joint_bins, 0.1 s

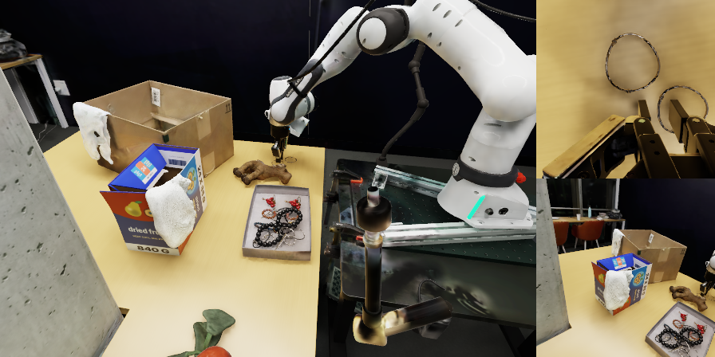R joints -32 61 1 -85 -2 146 -21, 588 -352 13, 0 0 -100, 15 99 0, 25. Camera 404 752 683, 17 -80 -57, -98 -21 0

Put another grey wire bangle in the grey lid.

128 128 128 128 128 128 128 71
